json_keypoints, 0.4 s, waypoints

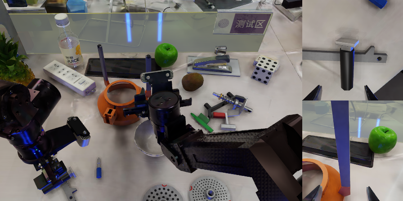R 539 -33 95, 95 19 -25, 19 -98 -2, 46. L 322 198 70, 0 0 -100, -81 -59 0, 44. Camera 71 -26 604, 65 -1 -76, -1 -100 0
{"right": {"points": [424.8, -55.3, 124.9, 532.4, 0.0, 95.5, 545.1, -65.2, 94.4]}, "left": {"points": [322.3, 198.5, 190.3, 296.4, 179.2, 70.4, 348.1, 216.9, 70.2]}}

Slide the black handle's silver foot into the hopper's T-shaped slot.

{"right": {"points": [473.7, -41.4, 115.4, 581.6, 12.2, 84.1, 593.5, -53.0, 83.5]}, "left": {"points": [318.8, 199.6, 142.1, 292.1, 181.6, 22.2, 343.7, 219.2, 22.0]}}
